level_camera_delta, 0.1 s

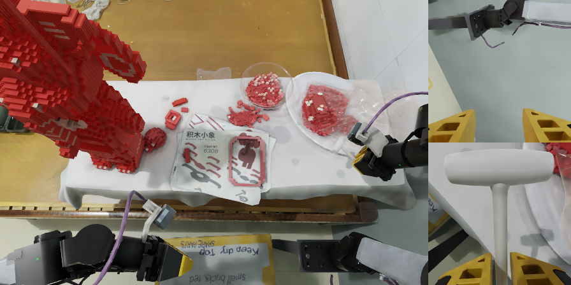R 374 640 171, -32 94 13, 61 10 79, 10. L -56 552 -55, 93 33 -16, 31 -94 -11, 35. Camera 747, 0 94 33, 100 0 0

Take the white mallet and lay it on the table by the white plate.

R572517478493464476490 L499498500503501499501
